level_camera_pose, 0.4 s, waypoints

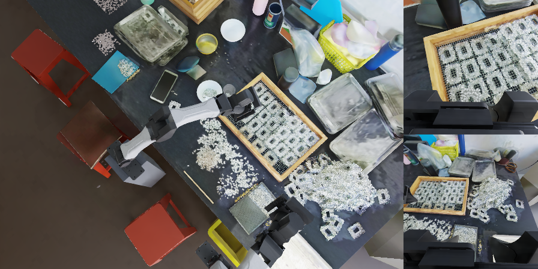R 306 1106 -43, 53 67 52, 70 -1 -71, 74. L 172 1280 387, 52 83 21, 36 1 -93, 45. Camera 1320, 0 98 22, 100 0 0
R576777239553567552570499429074 L543820347552583521536501407045

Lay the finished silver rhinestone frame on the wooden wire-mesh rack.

L544822347553582521537501407035
